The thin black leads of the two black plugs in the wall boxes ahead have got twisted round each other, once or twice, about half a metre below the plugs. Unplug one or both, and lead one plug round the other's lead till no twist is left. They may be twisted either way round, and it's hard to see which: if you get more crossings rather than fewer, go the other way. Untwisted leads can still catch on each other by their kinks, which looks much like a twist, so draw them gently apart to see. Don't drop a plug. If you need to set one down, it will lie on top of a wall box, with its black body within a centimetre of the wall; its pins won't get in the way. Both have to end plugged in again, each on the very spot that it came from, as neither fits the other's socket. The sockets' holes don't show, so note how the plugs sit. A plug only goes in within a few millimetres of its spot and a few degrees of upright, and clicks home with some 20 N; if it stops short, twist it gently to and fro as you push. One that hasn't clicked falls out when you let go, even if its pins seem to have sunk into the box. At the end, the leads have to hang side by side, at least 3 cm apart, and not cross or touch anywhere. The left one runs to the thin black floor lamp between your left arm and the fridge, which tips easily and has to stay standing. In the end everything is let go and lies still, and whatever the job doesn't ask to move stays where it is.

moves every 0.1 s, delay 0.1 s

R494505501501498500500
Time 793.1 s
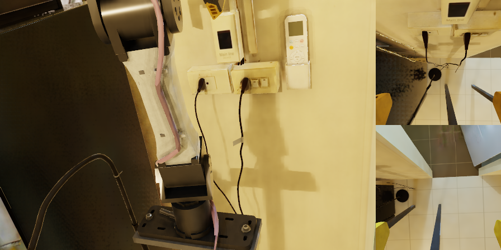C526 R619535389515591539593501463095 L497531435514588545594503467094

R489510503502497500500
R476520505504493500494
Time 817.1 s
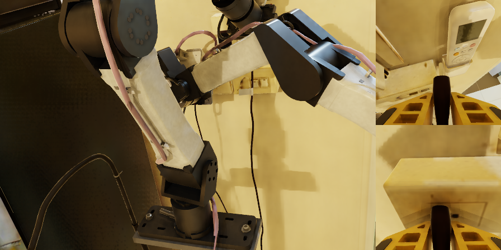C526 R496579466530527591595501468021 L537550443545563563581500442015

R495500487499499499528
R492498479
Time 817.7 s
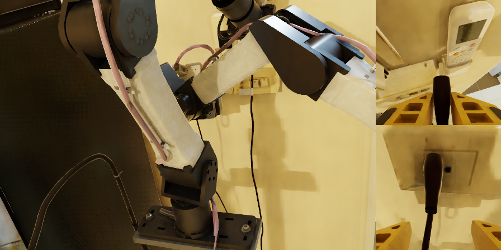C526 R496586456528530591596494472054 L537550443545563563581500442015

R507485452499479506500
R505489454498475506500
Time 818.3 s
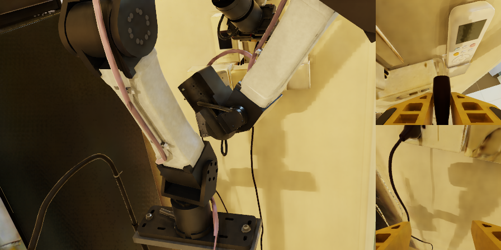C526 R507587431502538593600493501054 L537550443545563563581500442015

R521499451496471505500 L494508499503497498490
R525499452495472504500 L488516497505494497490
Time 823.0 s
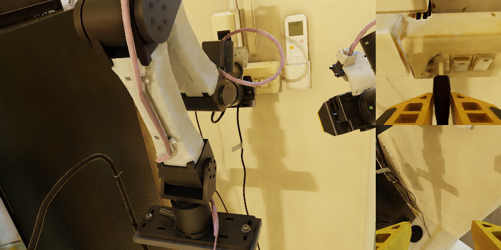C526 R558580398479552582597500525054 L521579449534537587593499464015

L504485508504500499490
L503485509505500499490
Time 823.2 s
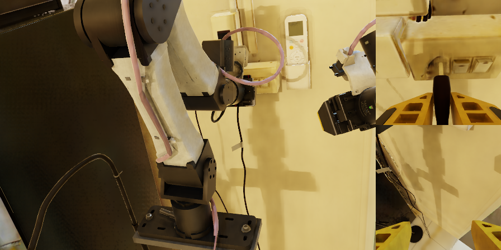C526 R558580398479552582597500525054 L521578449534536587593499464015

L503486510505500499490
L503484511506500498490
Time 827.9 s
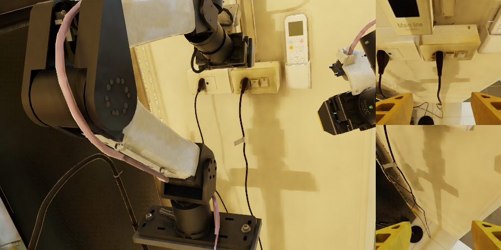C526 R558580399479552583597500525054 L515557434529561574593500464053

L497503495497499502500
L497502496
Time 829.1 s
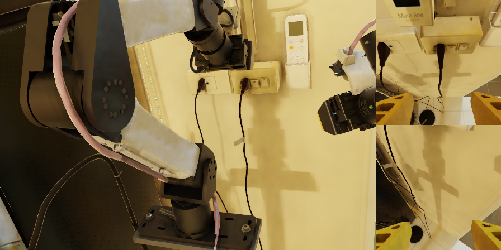C526 R558580399479552583597500525054 L514558432527563572594500465053

hold
hold
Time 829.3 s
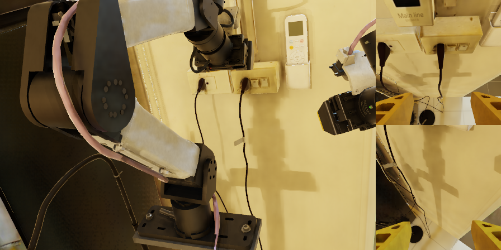C526 R558580399479552583597500525054 L514558432527563572594500465053

hold
hold
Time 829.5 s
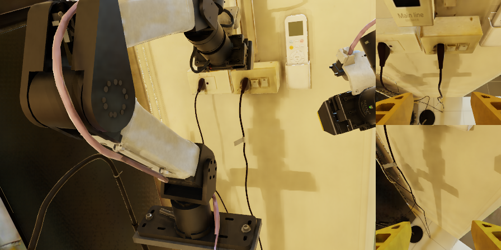C526 R558580399479552583597500525054 L514558432527563572594500465053

hold
hold
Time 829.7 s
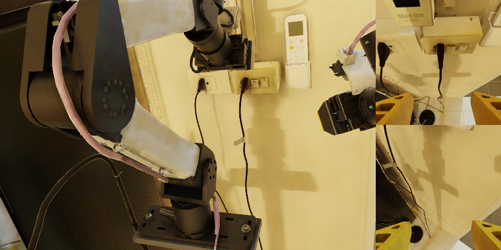C526 R558580399479552583597500525054 L515558432527563573594500465053

hold
hold
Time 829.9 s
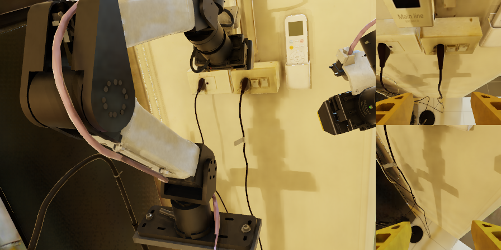C526 R558580399479552583597500525054 L515558432527563573594500465053

done
